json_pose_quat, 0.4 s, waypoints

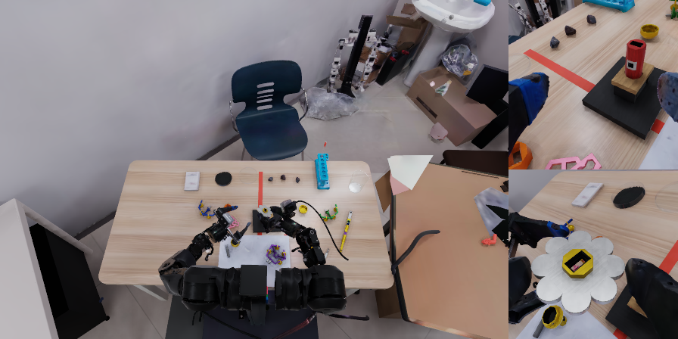R 333 -9 183, 62 74 -26, 60 -66 -45, 63. L 338 81 128, 65 -75 -15, -76 -64 -11, 79. Camera -139 9 1249, 53 2 -85, 1 -100 -2
{"right": {"position": [0.333, -0.009, 0.183], "rotation": [0.382, -0.778, -0.151, -0.475], "gripper": 0.063}, "left": {"position": [0.338, 0.081, 0.128], "rotation": [0.237, 0.671, -0.354, 0.607], "gripper": 0.079}}

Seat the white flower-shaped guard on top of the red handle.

{"right": {"position": [0.355, -0.015, 0.150], "rotation": [0.287, -0.767, -0.263, -0.511], "gripper": 0.022}, "left": {"position": [0.339, 0.081, 0.127], "gripper": 0.080}}
